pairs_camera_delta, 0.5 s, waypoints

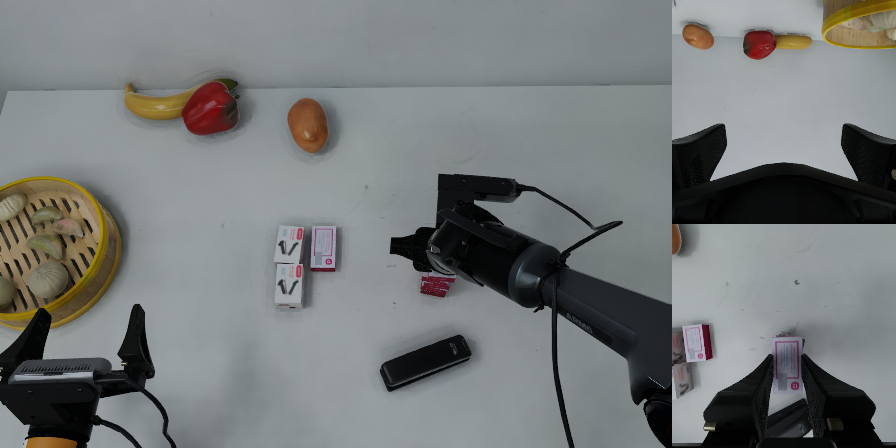R 143 39 807, 7 10 99, 99 8 -7, 32. L -271 105 663, -1 -80 60, -100 5 5, 100. Camera 830, -3 -43 -90

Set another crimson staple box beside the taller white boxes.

R: position x=-53 y=+2 z=-17 rotation rx=+0.4 ry=+0.3 rz=+0.2 grip=-2 | L: position x=+0 y=+0 z=+0 rotation rx=+0.1 ry=+0.0 rz=+0.0
